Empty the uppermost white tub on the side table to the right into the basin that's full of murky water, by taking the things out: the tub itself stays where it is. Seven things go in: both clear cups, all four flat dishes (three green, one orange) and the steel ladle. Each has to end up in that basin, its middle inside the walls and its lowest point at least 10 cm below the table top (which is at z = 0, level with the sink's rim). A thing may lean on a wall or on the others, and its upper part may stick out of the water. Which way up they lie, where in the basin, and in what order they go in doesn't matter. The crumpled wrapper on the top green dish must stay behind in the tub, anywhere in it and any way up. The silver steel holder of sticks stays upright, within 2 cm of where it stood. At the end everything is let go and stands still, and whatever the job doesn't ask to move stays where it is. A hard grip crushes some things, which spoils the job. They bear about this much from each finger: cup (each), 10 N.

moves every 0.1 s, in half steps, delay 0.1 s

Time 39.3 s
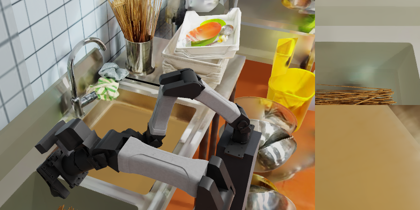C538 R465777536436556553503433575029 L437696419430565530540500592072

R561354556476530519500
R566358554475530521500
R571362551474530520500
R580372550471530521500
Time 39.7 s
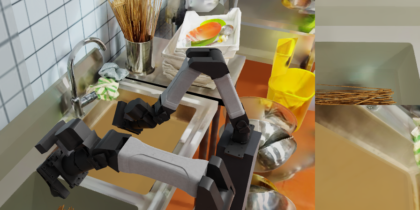C538 R473751546437551558525442578029 L437696419430565530540500592072

R588380551467532520500
R597390550465532519500
R603396550463534521500
R608404548460534522500
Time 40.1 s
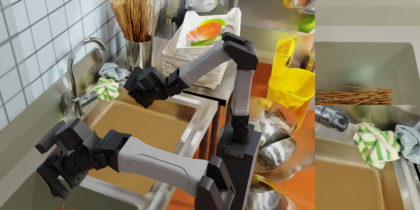C538 R484727557440548564548458577029 L437696419430565530540500592072

R608404548460536524500
R606400547457536529500
R604396546458538534500
R608400548455538535500
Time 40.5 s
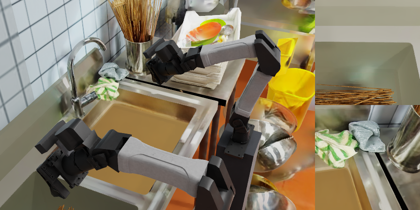C538 R501709569447550569570479569029 L437696419430565530540500592072

R608406548455538537500
R606420553452540540500
R604428555448540543500
R596446563447540547500
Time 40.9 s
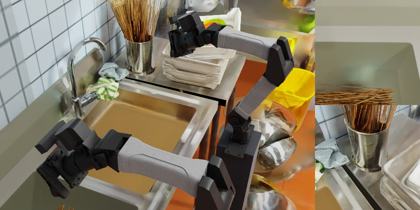C538 R519692584457551574588505548029 L437696419430565530540500592072

R588456568446540550500
R565484568448536549500
R545502563451530548500
R521510542460520541500
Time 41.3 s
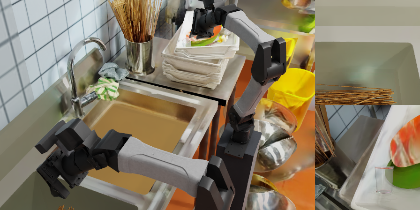C538 R538684602468557575593532515029 L437696419430565530540500592072

R509502529469514538500
R496490505482506527500
R489482494491502520500
R486482486495498515500
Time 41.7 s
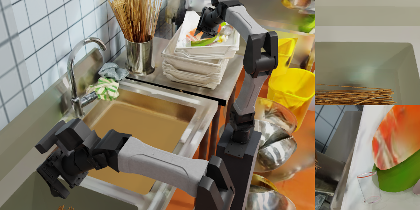C538 R542687609467564570589546500029 L437696419430565530540500592072

R488484487496498511500
R490484488497498509500
R491486488497498508500
R493488491498498506500
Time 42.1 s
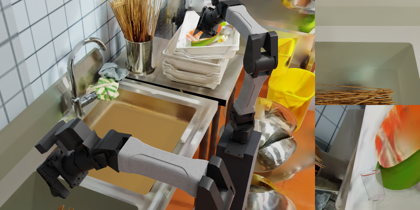C538 R541687608465563569587548500029 L437696419430565530540500592072

R496492492
R499494496
R501496496
hold
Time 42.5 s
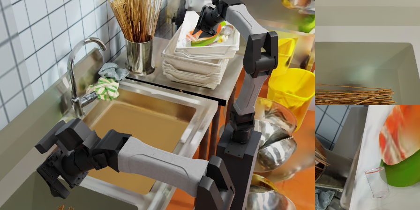C538 R540686607463564568586550500029 L437696419430565530540500592072

hold
hold
R503504516502492501519
R502512529503486503519
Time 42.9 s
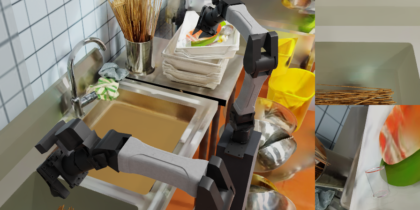C538 R540686607463564567586551500033 L437696419430565530540500592072

R503526556502470505510
R497540580504456506500
R489548594508446507500
R482550591512442509500
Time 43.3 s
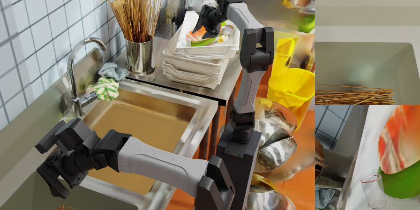C538 R542690615454564562584554507048 L437696419430565530540500592072

R468542569514450507500
R461536554517460506500
R459530536516474504500
R463528531514482503500
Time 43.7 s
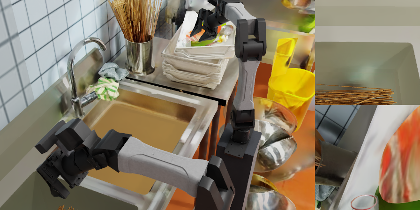C538 R540699625441562551579557522048 L437696419430565530540500592072

R464530528513488500500
R465538521508492501500
R469546516504494499500
R474550514
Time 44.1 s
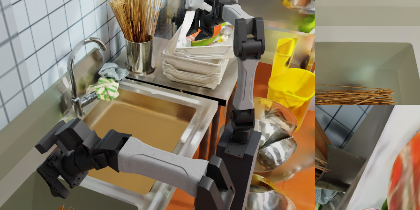C538 R536700628437558552577557530048 L437696419430565530540500592072

R478546513
R483542513
R488536510
R490534509
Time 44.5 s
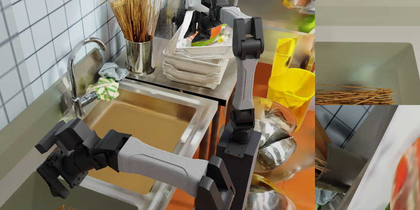C538 R534702629436557552576557531048 L437696419430565530540500592072

R492534505
R492534505
R492536504
R492534504
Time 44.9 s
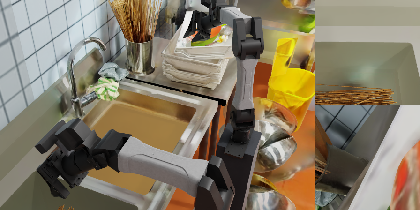C538 R534702630436557552576557532048 L437696419430565530540500592072

R495532502
R497520503
R501506503
R502496505
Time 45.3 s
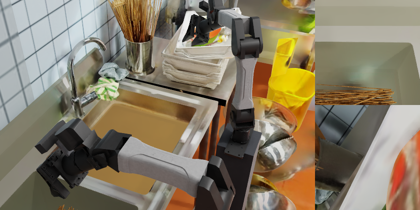C538 R533707630437559550577557530048 L437696419430565530540500592072

R501494503
R502496501
R502496501
R500496500
R500496500
R500496500
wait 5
R500496500500500500495
R500496500500500500495
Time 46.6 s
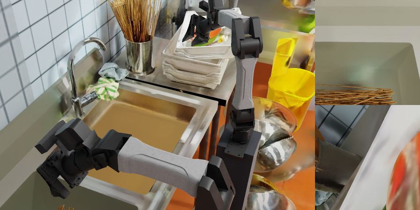C538 R533707630437559551577556531047 L437696419430565530540500592072

R500496500500500500495
R500496500500500500495
R500496500500500500495
R500496500500500500495
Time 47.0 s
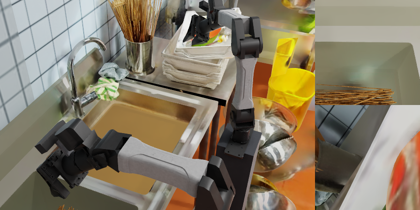C538 R533707630437559551577556530040 L437696419430565530540500592072

hold
hold
R501498498500500500508
hold
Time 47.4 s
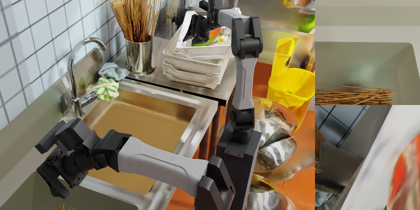C538 R533706631437558551577556531039 L437696419430565530540500592072

hold
hold
R508488495
R513476492
R522448491
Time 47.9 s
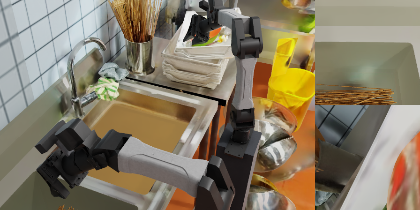C538 R533706630437559551577556530039 L437696419430565530540500592072

R526422488
R528408487
R526408482
R517432476
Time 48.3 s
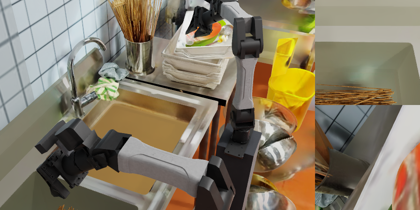C538 R536695631438558553578556529039 L437696419430565530540500592072

R511452474497494501500
R506480477496494501500
R506494483494494500500
R505498487
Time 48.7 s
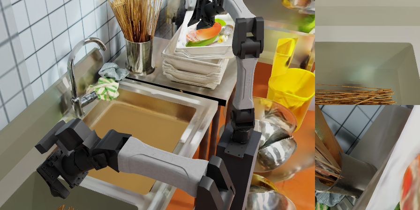C538 R537688629438558552578556530039 L437696419430565530540500592072

R505496493
R503500497
R503502499
hold
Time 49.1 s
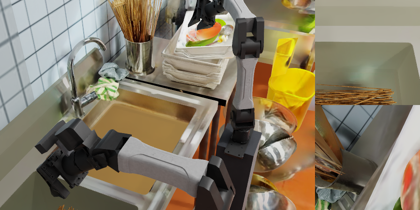C538 R537687628438559551577556530039 L437696419430565530540500592072

hold
hold
hold
R501504503
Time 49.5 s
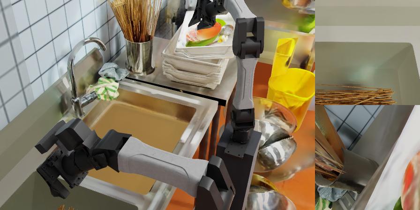C538 R537687627436559550577556531039 L437696419430565530540500592072

R501504503
R501504503
R499504502
hold
hold
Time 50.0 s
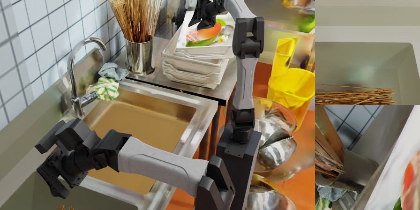C538 R537687628436559550577556531039 L437696419430565530540500592072

hold
R498490482
R498480463502498501500
R496472422503486499500
R492464380505476498500
R480470344506462494500
R466484324508452495500
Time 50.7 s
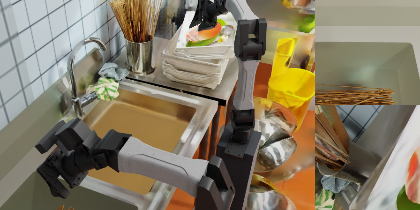C538 R538684619435559548576555536039 L437696419430565530540500592072

R438516324506450494500
R422542333504454495500
R411560353502462494500
R407562375508468496500
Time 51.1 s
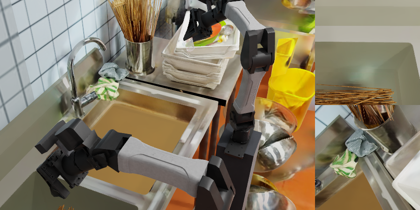C538 R528686591426560531565552555039 L437696419430565530540500592072

R405560398511478498500
R405558410515486501500
R402556418514490503500
R399556421514492503500
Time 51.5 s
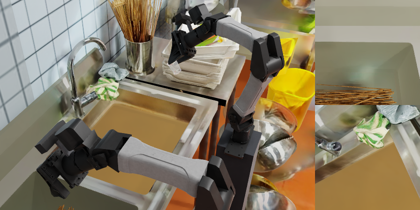C538 R512699569423563515554550568039 L437696419430565530540500592072

R396554424513494505500
R394554423512496507500
R392562427511496506500
R392572427509496505500
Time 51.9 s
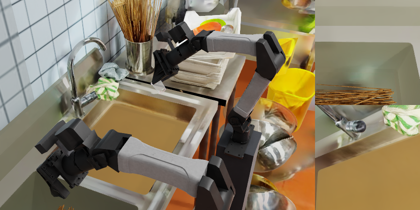C538 R496709552423563507545546576039 L437696419430565530540500592072

R396582428509496505500
R398586429508496507500
R401592432508496507500
R405596434507496509500
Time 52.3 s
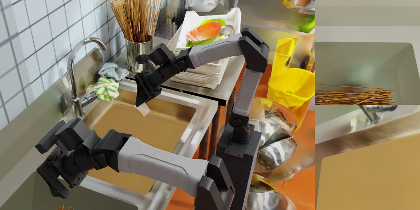C538 R481725537425566501538543582039 L437696419430565530540500592072

R410604438507496511500
R416608440506496513500
R422614446506496513500
R425616447504496512500
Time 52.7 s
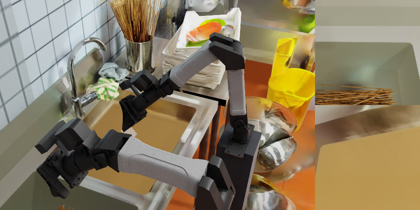C538 R469746525426567496533541585039 L437696419430565530540500592072

R430618451503496514500
R427616454503496516500
R420608456504496518500
R415602454503494520500
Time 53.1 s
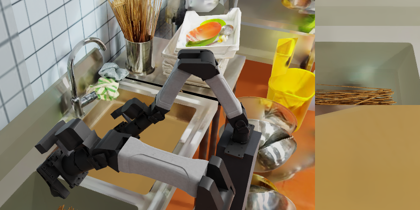C538 R463772517429570493530538587039 L437696419430565530540500592072

R418592456503496520500
R428588459502496518500
R441574464501496515500
R448564468502498513500
